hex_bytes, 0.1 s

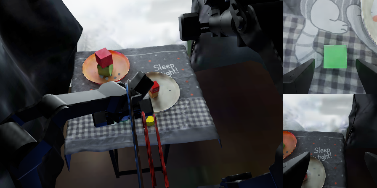R 171 374 535, -12 58 80, 99 -1 16, 70. L -73 666 441, -11 89 45, 97 0 25, 52. Camera 710, -1 78 62, 100 1 0

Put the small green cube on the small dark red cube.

80080080080080080030080680183F7FA8057F9648
